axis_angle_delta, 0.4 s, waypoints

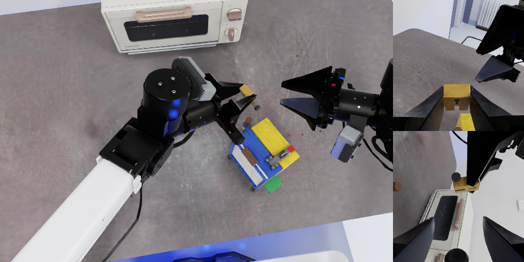R 382 -189 275, 46 86 -24, 18 18 97, 52. L 389 -112 278, 34 -89 -29, -90 -40 17, 26. Camera 153 10 764, 34 -4 -94, -14 -99 0

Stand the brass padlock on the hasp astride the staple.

right position: -3.8 -4.8 -0.5; rotation: 0.62 0.38 -0.68 30.8; gripper: 5.2
left position: -8.1 -6.5 -3.4; rotation: 0.98 -0.18 0.09 13.2; gripper: 1.3
